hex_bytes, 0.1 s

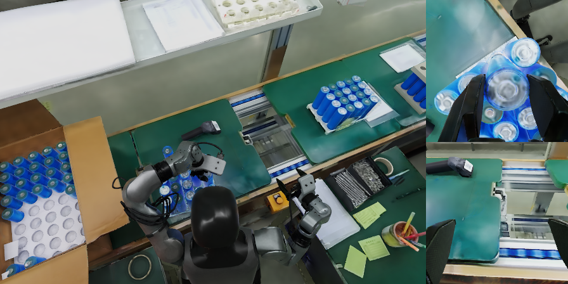R 271 903 345, -43 28 86, 90 3 44, 82. L -25 855 331, 32 94 -10, -34 2 -94, 37. Camera 1059, -1 88 48, 100 1 0

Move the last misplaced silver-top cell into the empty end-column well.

8008008008008008000007E980683380D80083ABBC
